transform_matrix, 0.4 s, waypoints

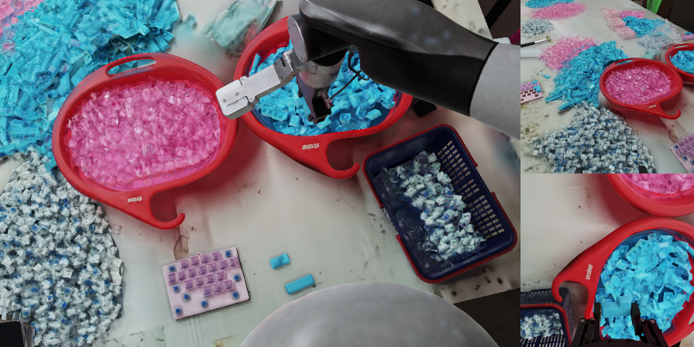R 483 -110 202, 6 0 -100, 99 15 6, 36. L 248 435 269, 74 -30 -60, -36 -93 2, 69. Camera 130 48 1072, 28 -6 -96, -22 -98 0
right matrix: -0.152 0.986 0.062 0.483 0.988 0.152 0.003 -0.110 -0.007 0.062 -0.998 0.202; gripper: 0.036
left matrix: 0.562 -0.360 0.744 0.248 -0.201 -0.933 -0.300 0.435 0.802 0.019 -0.597 0.269; gripper: 0.069

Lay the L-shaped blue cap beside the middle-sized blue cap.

right matrix: -0.185 0.980 0.072 0.402 0.983 0.185 0.013 -0.071 -0.001 0.073 -0.997 0.263; gripper: 0.033
